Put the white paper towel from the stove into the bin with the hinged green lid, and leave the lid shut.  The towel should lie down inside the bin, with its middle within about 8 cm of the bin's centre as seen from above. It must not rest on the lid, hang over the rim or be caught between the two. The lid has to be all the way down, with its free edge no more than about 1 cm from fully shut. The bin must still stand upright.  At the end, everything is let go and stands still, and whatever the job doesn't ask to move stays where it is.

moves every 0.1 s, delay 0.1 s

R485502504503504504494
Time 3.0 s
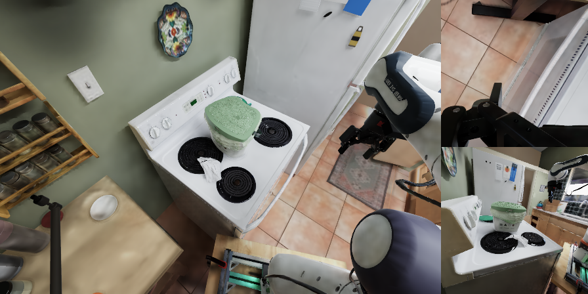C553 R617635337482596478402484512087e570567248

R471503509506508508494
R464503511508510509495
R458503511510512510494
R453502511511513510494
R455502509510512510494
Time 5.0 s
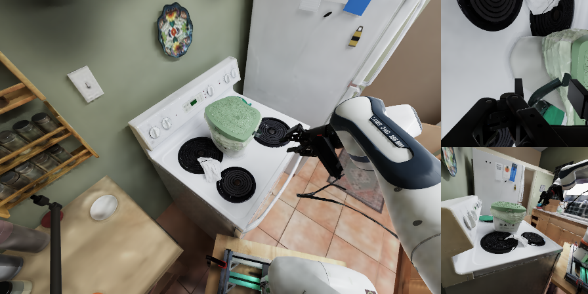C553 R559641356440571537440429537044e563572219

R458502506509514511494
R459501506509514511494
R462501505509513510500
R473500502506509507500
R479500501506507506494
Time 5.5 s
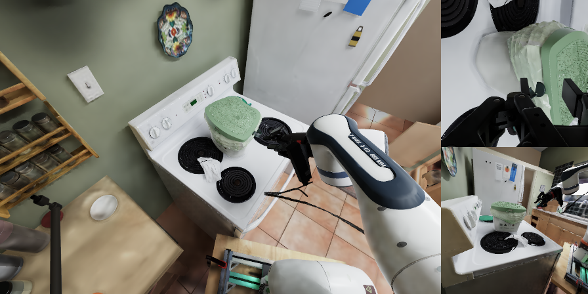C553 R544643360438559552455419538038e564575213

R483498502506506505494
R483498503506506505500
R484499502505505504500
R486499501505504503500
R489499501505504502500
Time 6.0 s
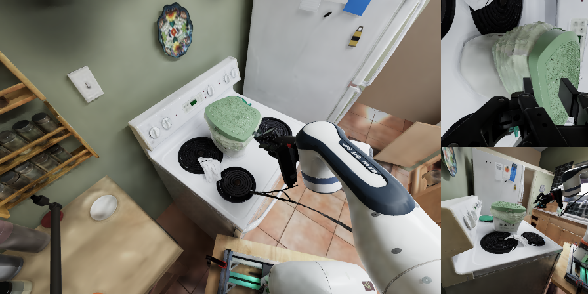C553 R538643361438552559463415537032e566575211

R490499501505504502500
R490499501504503502500
R490499500504503502500
R493499500503502501500
R495499500503502500500
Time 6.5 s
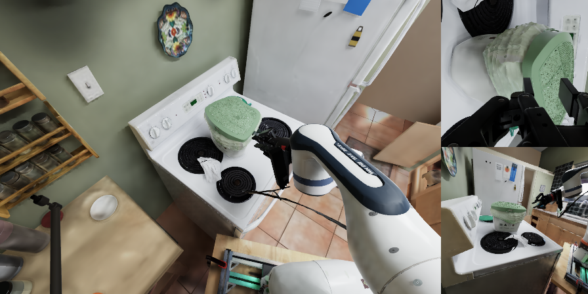C553 R535643362439548563468412536032e567575211

R498499499
R499499499
hold
R499498499
R499498499
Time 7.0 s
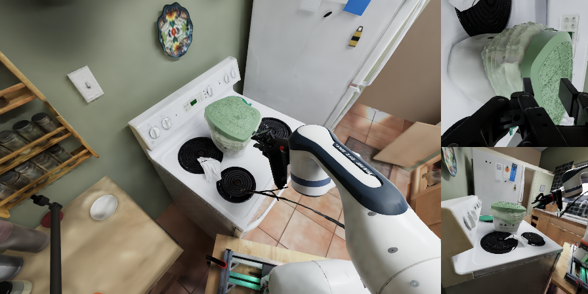C553 R534643362439547564468412535032e567575211

R499498498
R499499498
R500499499
hold
hold
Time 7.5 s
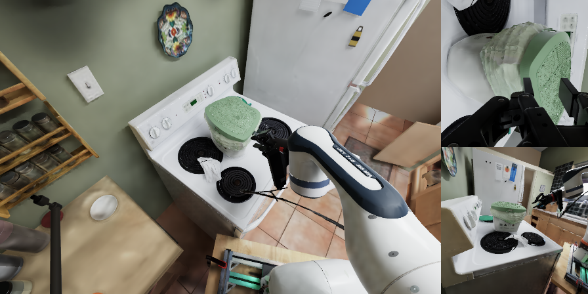C553 R534643362440547565468412534032e568576211

hold
hold
R496510511503499504500
R492519521507498508500
R490529531510497510500
R490537538511497511500
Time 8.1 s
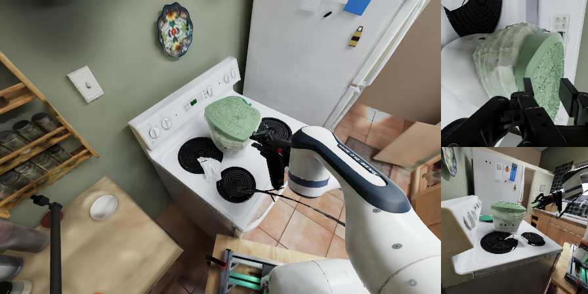C553 R532645364437538567473408527032e568574215

R489528539509497510500
R489518539507498508500
R490505533504499505500
R492497526503499503500
R494489519502499502500
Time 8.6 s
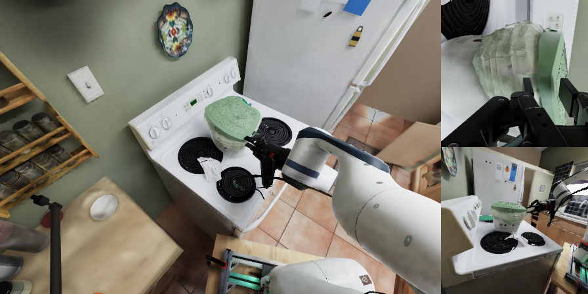C553 R528654372433528569481404520032e569569231

R496485514
R498481511499499504500
R499480509497499506500
R499473507491499511500
R499467505487499516500
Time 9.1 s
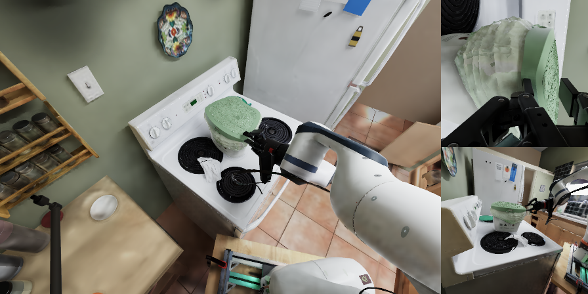C553 R527649375432526569484404521032e569568232

R501462507485501519500
R503460508484504521500
R505460510484506521500
R507462512483506521500
R510464514483507520500
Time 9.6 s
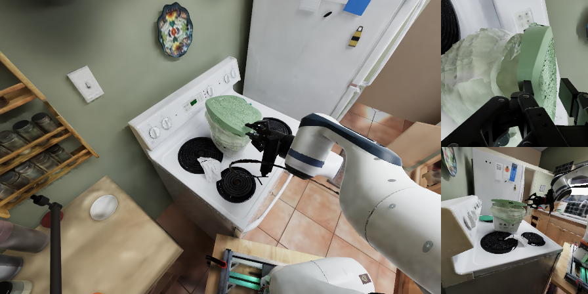C553 R528637377431522569509408539032e570569229

R512465515482508519500
R515467517481508519500
R516468518481508518500
R519469519480508518500
R520470521480509518500
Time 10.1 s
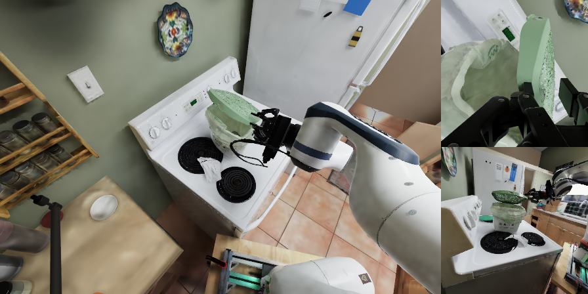C553 R532626381433522571534423555032e571570228

R522472522479509517500
R524474524479508517500
R526477526478508516500
R528479529478508516500
R529483531477508515500
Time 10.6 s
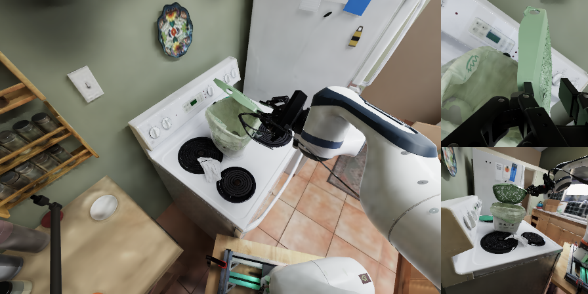C553 R539616387436525573554447565032e571569229

R530486533476508514500
R530489533475507514500
R530491534475506515500
R529495532476505514500
R528498530478504512500
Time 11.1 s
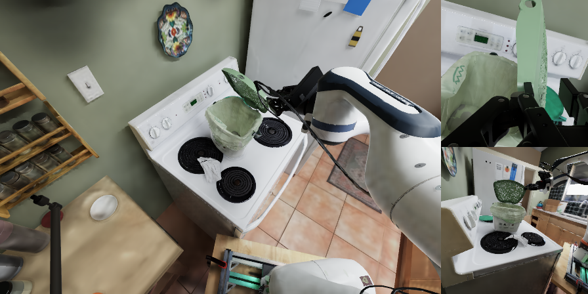C553 R548610395438533572568475569032e570568235

R525501527480502510500
R518502521485501507500
R516504518487501505500
R515505515488500505500
R514504513488500504500
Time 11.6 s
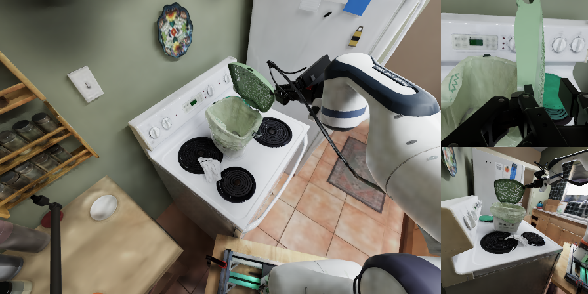C553 R553609401438537569571492569032e570567243

R515504512488500504500
R515504512488500504500
R515505512488500504500
R515505511489500503500
R513506509491499502500
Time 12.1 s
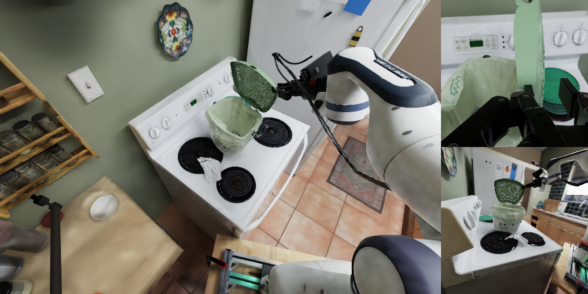C553 R556609404437540566573501569032e570567246

R511506507493499501500
R509506505494499501500
R508506503494499501500
R508505503494499501500
R508505502494499500500
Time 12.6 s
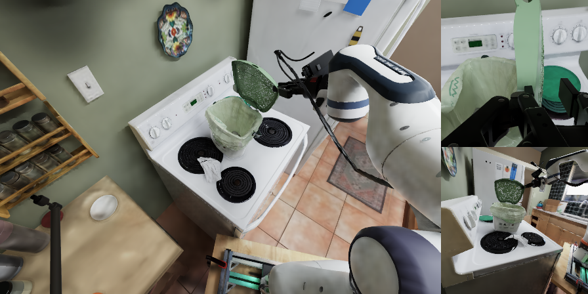C553 R557609405436541565572504569032e570567249

R507504503496499500500
R505503503
R502502502
hold
hold
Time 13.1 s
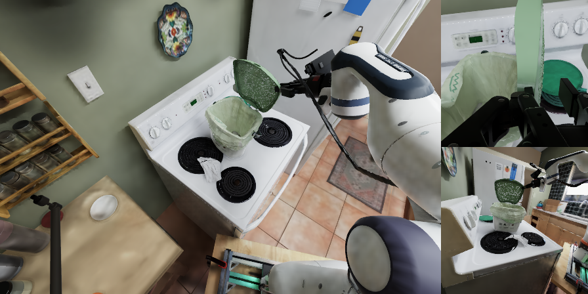C553 R559610406436543563572506569032e570567251

R499499499
R499499498
R499499498
R499499498
R499499498
R499499498
R499499498
R499499498
R499499498
R499500498
R499500498
R499501499
R499501499
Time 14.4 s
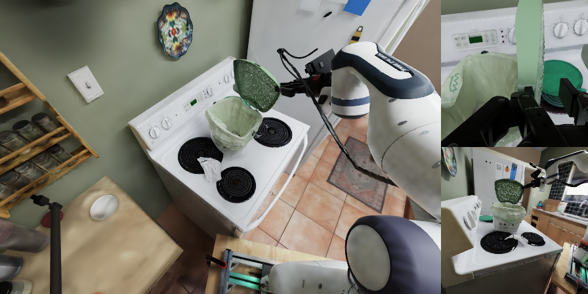C553 R559610406436543563572506569032e570567250

R499502499
R499502499
R506497486498499498514
R512492474497498495514
R517489466496498494511
R505489461495498492522
R490493459493497491520
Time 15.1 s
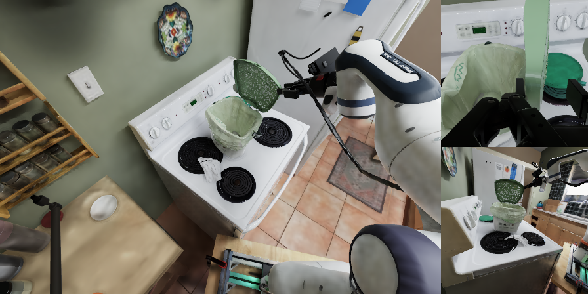C553 R562608399437549560570503571049e569567246

R479498462493497490517
R468505469492497489515
R464510475492497488507
R461514480492497488506
R474512488495499491500
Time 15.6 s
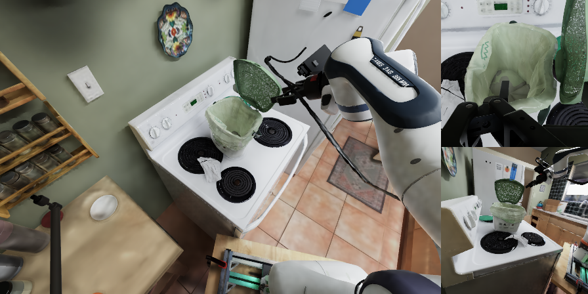C553 R549609387441563551565500576073e567568237

R475513492495499492500
R474515495495500491500
R468517495495499489500
R474513498496500491500
R472512499497500491500
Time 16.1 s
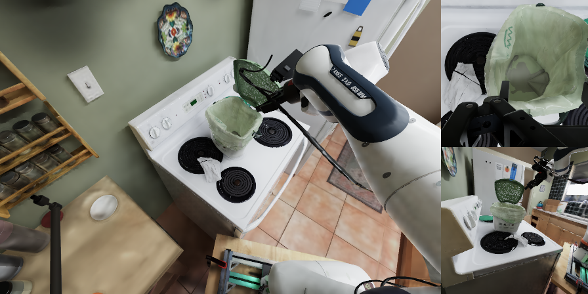C553 R536614382447573543561499579073e565568235

R471513499496500491500
R466515499496500489500
R473512502497500492500
R471513503497500491507
R470514505496499491507
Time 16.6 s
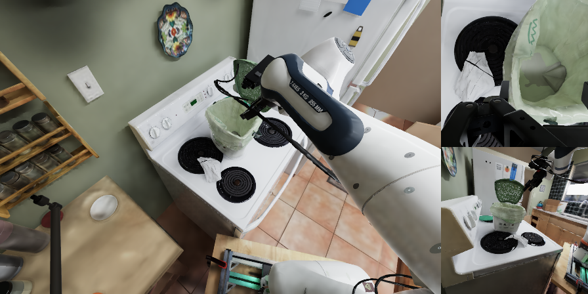C553 R523619378454581536558496581075e562568235

R464516505495499490505
R470511508497499492500
R467509508496499492500
R465509509496498492500
R459511507495498491500
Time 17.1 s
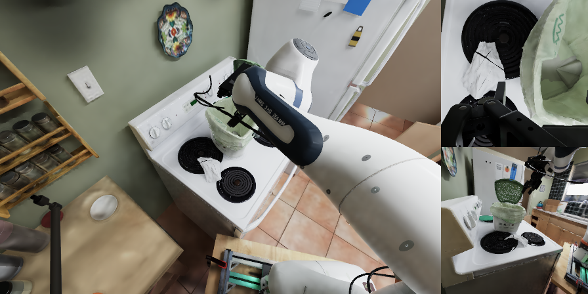C553 R512626375464588530555493583080e559568238

R466508508495498493500
R464509506494498493504
R463509505494497493500
R457511504493497491500
R463508506494497494500
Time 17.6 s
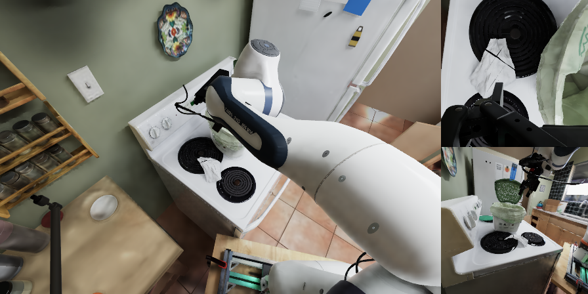C553 R499632373475594524551492586084e557567245

R462511506494497494500
R462515506493497493500
R459518505493497492500
R463527505493496492500
R469535507493496493500
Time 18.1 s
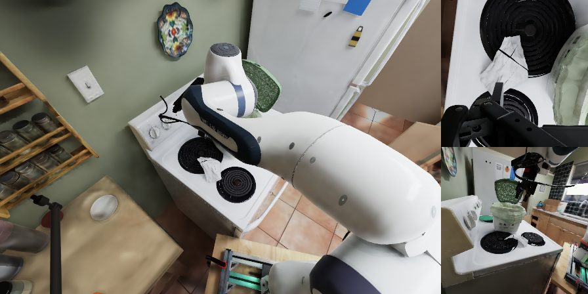C553 R487639370486597517546491588084e555568255

R477541508493497493500
R482544509493497494500
R483545509493497494500
R484543509494497495500
R485533509495498496500
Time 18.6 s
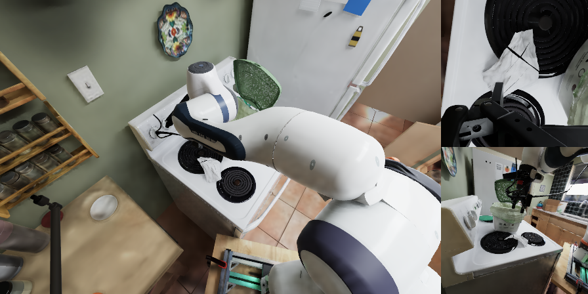C553 R484656370497599510542492591084e553570266

R485528508496499497500
R485524508496499498500
R486521507497499498500
R486518507497499499500
R487515507
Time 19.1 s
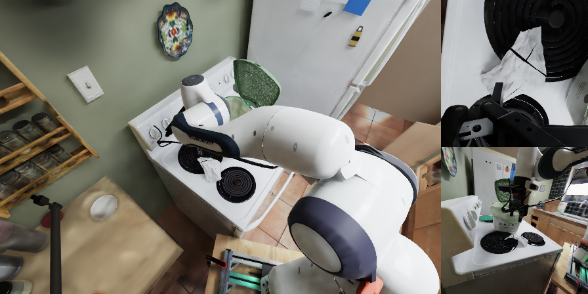C553 R482667371502600506540493592084e552572274

R488512507498499500500
R488510507
R488509507498499500500
R488509507
R488509507498500500500
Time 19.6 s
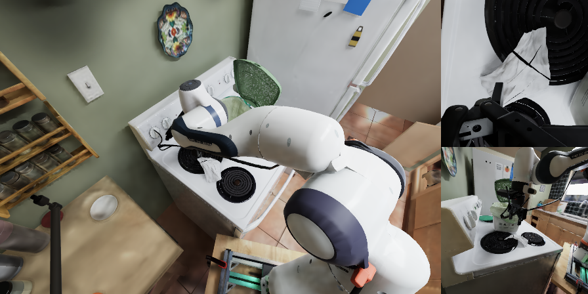C553 R482671370504600505538494592084e552574277

R489507507
R489504507
R490502506
R491500506
R491500506
